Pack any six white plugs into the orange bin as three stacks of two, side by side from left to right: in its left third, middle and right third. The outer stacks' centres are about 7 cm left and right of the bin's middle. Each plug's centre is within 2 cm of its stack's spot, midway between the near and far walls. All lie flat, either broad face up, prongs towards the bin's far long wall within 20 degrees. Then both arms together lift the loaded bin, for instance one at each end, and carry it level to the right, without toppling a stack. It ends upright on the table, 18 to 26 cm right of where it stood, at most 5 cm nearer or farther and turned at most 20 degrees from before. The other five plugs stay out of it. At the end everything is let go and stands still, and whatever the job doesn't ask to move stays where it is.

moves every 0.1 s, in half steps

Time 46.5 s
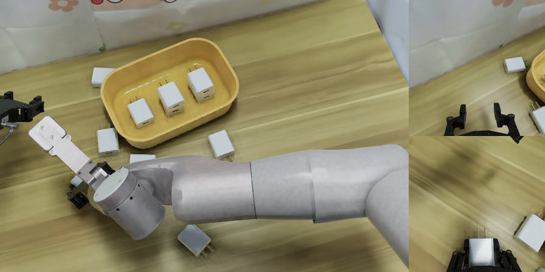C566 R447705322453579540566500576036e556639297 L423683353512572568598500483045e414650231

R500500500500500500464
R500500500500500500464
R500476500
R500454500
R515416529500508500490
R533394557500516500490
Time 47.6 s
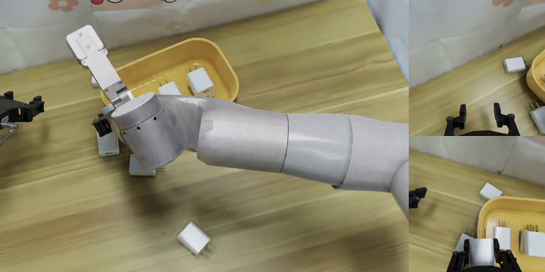C566 R465684348467579552585500553036e565634302 L423683353512572568598500483045e414650231

R555508581500524500490
R535514553500516500490
R521514532500510500490
R508506514
R503502505
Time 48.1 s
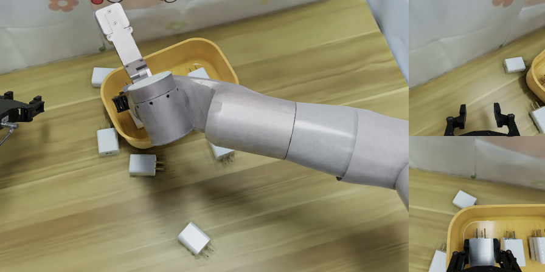C566 R472687358473579555590500544036e566634303 L423683353512572568598500483045e414650231

hold
hold
R500510500
R498522498
R501540496
R499550494
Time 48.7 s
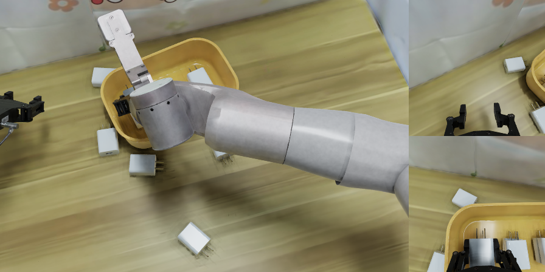C566 R471692358473579555590500544036e566635302 L423683353512572568598500483045e414650231

R501546494
R501538496
R500524498
R500516498
R498506498
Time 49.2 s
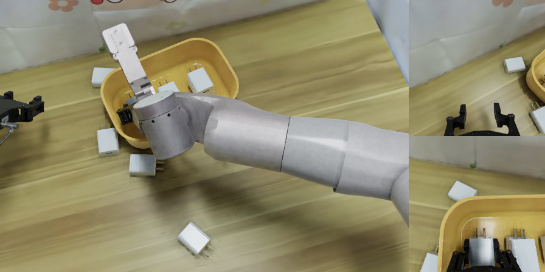C566 R471698358473579555590500544036e565637300 L423683353512572568598500483045e414650231

hold
R500502498500498500514
R500502498500498500509
R500502500500500500508
R500502500
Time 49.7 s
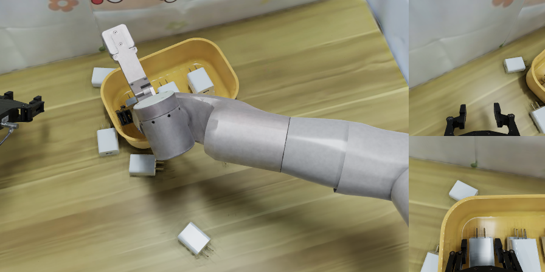C566 R471699357473579555590500544044e566637301 L423683353512572568598500483045e415651231

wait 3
R500478500 L523496506498498498500
R500456500 L547490512499496496500
R528426515506500503500 L597490525502492490500
R559408531509500504500 L630496533500488486500
R599432546513502504500 L641510531499492484487e596544544
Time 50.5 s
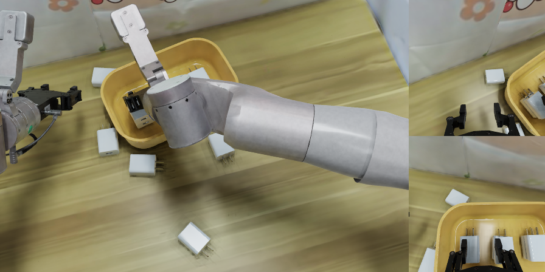C566 R478685360471576558589500545044e575635302 L442683357511572568599494490043e427658238

R618460554515502507500 L615514529500494488487
R635490554515502507487 L570522517499496494491
R637500553515502507487e622504463 L543524508
R620512544511502504491e599508459 L514516502
R602524532508504503500 L506508501
